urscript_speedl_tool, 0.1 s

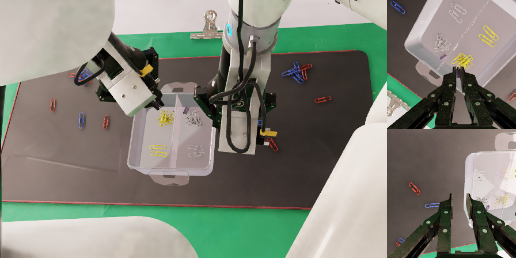R -78 779 377, -22 98 0, -97 -22 8, 19. L -202 791 439, 25 97 -1, -83 21 -51, 6. Camera 865, -15 89 43, 99 17 0

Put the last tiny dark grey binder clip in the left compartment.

speedl(in_tool([0.000, 0.000, 0.000, 0.00, 0.00, 0.00]), a=5) # right
rq_move(203) # right
speedl(in_tool([-0.007, 0.006, 0.039, 0.00, 0.00, 0.00]), a=5) # left
rq_move(255) # left
